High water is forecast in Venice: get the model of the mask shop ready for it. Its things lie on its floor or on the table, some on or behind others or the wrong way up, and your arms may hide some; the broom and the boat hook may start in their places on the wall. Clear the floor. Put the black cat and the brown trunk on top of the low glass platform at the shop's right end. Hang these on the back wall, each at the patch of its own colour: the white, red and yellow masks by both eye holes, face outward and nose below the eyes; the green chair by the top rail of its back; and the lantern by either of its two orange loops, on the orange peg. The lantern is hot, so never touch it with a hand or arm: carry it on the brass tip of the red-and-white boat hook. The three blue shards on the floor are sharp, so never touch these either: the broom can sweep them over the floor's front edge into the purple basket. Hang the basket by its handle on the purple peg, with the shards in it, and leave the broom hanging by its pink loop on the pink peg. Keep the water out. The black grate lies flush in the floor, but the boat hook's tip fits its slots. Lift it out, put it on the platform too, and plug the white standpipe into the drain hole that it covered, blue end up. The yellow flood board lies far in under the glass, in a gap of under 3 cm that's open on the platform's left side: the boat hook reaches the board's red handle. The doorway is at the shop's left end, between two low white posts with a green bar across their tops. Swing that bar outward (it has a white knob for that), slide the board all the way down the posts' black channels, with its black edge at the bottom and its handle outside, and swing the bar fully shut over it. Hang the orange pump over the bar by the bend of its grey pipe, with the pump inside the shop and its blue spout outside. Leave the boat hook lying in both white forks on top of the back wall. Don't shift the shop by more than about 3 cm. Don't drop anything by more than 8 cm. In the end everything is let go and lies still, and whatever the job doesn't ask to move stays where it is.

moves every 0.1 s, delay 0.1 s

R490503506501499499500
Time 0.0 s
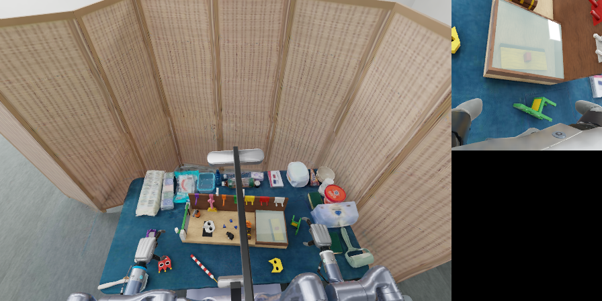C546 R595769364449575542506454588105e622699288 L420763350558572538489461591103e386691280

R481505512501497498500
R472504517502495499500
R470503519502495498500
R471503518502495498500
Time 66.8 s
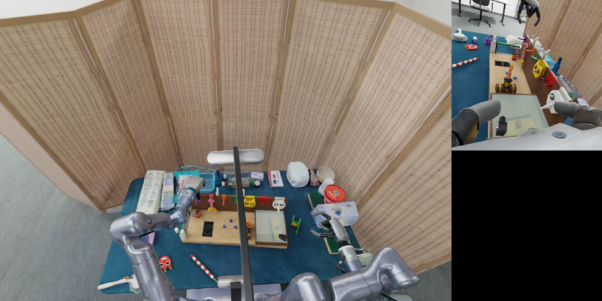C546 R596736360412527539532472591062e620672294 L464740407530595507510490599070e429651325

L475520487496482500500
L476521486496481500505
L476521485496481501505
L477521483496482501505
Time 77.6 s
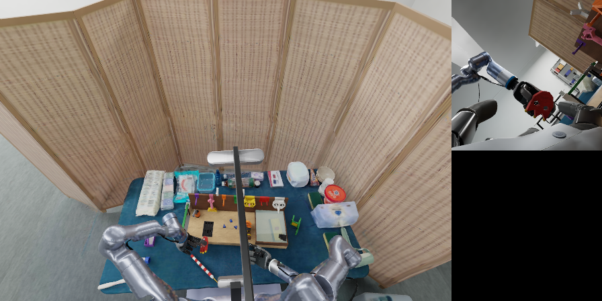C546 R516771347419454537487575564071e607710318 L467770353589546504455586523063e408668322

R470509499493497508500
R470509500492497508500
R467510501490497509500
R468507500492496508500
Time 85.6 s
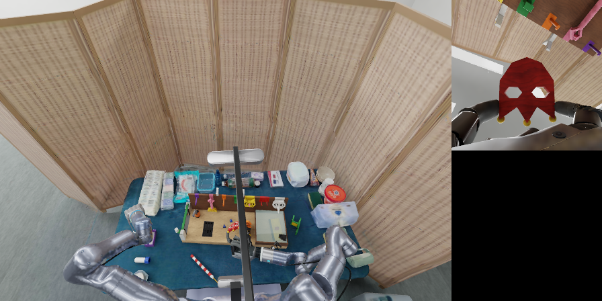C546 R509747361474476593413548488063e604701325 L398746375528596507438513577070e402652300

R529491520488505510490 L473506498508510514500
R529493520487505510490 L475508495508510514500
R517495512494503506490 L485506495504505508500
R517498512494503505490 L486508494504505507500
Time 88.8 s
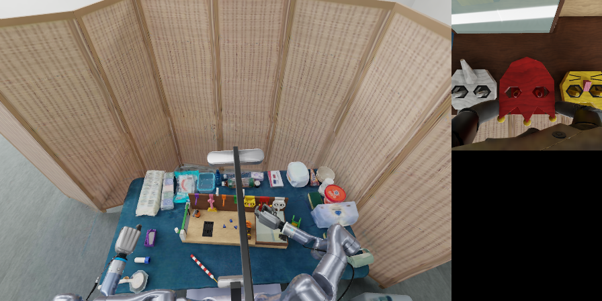C546 R550762396506550586400498508063e605698325 L386749356478586546537463585071e388674276

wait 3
R500499501502499499490
R500498501503498498490
R500500505
R500502509
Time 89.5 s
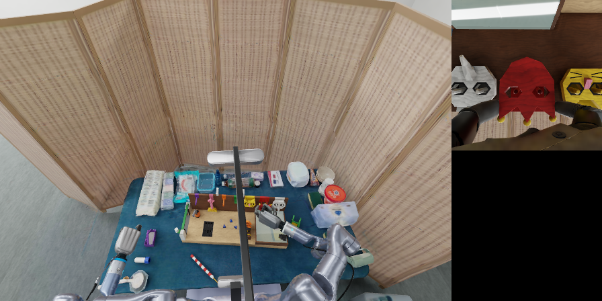C546 R550761396506548587400499507063e605699325 L386749356478586546537463585071e388673276

R500502506
R500501505
R501502506
R501502507
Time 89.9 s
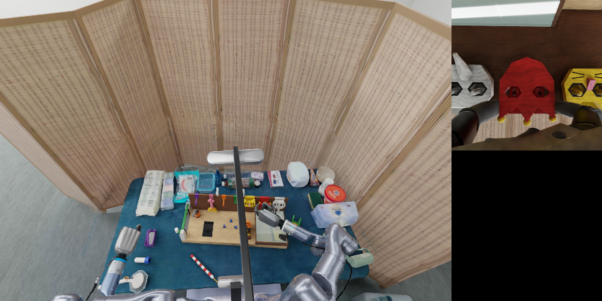C546 R550762399506548587400500507063e604699326 L386749356478586546537463585071e388673276

R501502507
R501502508
R501502506
R500501503
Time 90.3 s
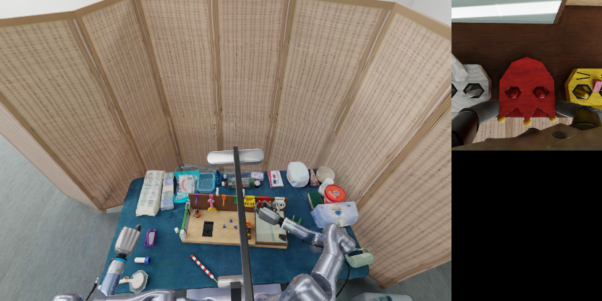C546 R550763402506548588400500507063e602701327 L386749356478586546537463585071e388673276

hold
hold
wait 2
R500501500500500500516 L500507504497499497500
R500501500500500500516 L499513509494498494500
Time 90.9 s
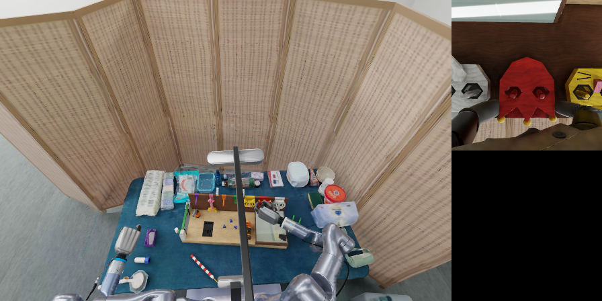C546 R550763402506548588400500507063e602701327 L386749356479586546536464586071e388673277

R499501489500500500512 L499521514491496491500
R498501479500500500505 L499526516489495489500
R501500476501501498500 L500529517488495488512
R503498479502501495500 L499531518488495489512
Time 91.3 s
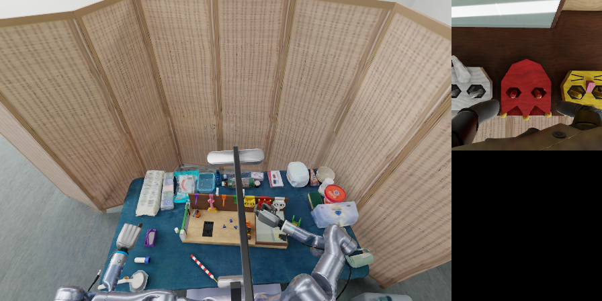C546 R549762397506547588400500507066e604700326 L385758361490594533526471592073e388674282

R503500486501501496500 L500522513492497493508
R510496491502502493500 L500522512493497493516
R517491491504503488500 L499529514492495491515
R517490493504503489500 L499528513492496493508
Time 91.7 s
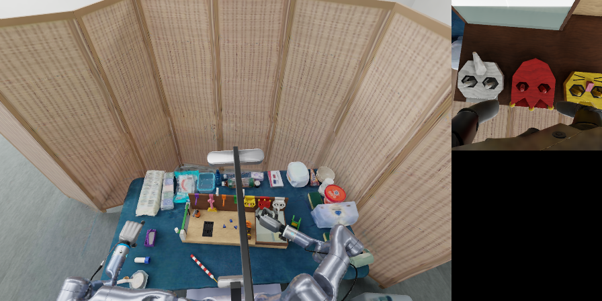C546 R551761392510543590401507508066e607697324 L385767365500598522518479596085e388676287

R516492494503502490500 L500528512492496493509
R518492495504502489500 L499531513492495492508
R518492496505502489500 L499533512492495492506
R519492496505501488500 L499533510492495492500
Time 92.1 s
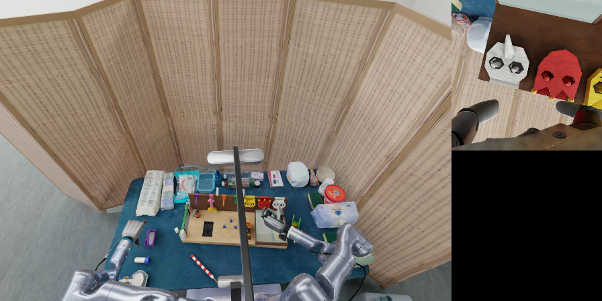C546 R559756390520531593404524513066e610688321 L384781371513599510508489599094e388683294

R521491496506501486500 L500535510492495492500
R516494497505501489500 L501526507494497495500
R515495496505502489500 L502521504495497497500
R519492495507502485500 L503521503495497496500
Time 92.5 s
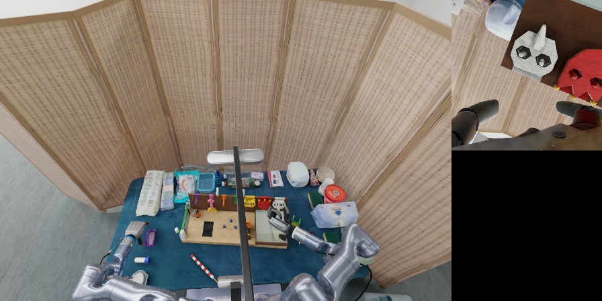C546 R565752390526518595409539517066e612683318 L383793375522598502500498600095e389691300

R522492494508502484500 L504514501497498496500
R521493494509502484500 L501505500
R520494493508503484500
R520493493508503485500
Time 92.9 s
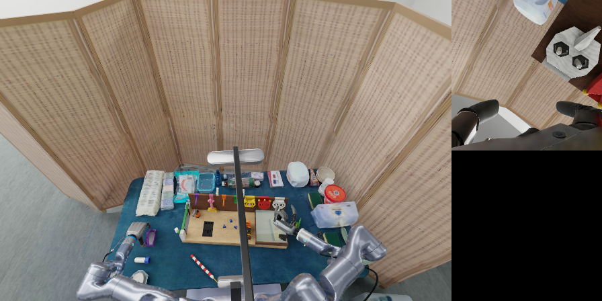C546 R573748388530497595421556526066e614679315 L384797375526597499498501600095e390694302

R519492493509503485500
R518491492510503485500
R518491491509503485500
R518491492509503485500
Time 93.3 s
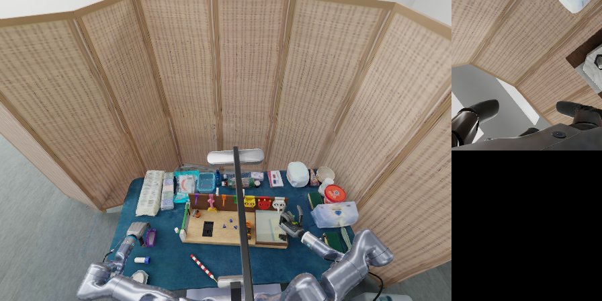C546 R580744385529475592437567538066e616678310 L384797375526597499498501600095e390694302

R518490492510504485500
R518489491510504486500
R518489489509504486500
R517488489509505485500
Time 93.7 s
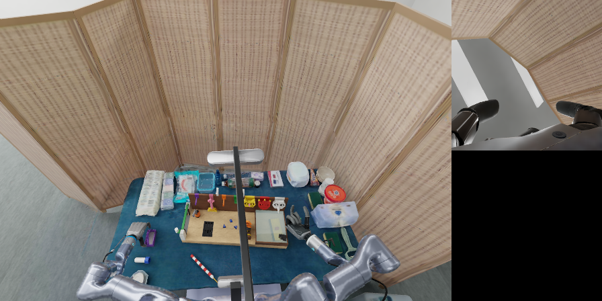C546 R587740382525455586455573552066e618679306 L384797375526597499498501600095e390694302

R518486489509505486500
R519484488509505486500
R520483487509506485500
R520482487509506485500
